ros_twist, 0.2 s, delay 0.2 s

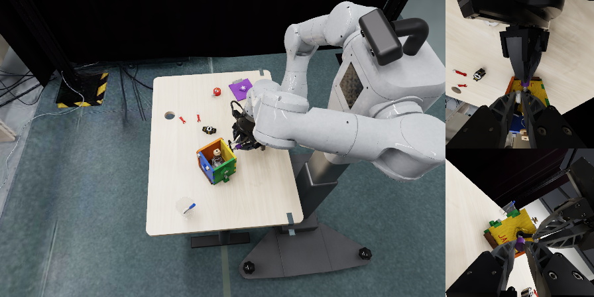R 306 -112 86, 88 47 0, 24 -44 87, 18. L 331 -112 126, 33 5 -94, -43 89 -11, 9. Camera 428 470 1071, -4 -50 -86, -100 9 0

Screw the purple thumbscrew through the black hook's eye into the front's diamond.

right_twist: {linear: {x: 0.005, y: 0.004, z: -0.002}, angular: {x: 0.00, y: 0.00, z: 0.00}}
right_gripper: {position: 0.000}
left_twist: {linear: {x: 0.000, y: 0.001, z: -0.001}, angular: {x: 0.00, y: 0.00, z: 0.00}}
left_gripper: {position: 0.000}
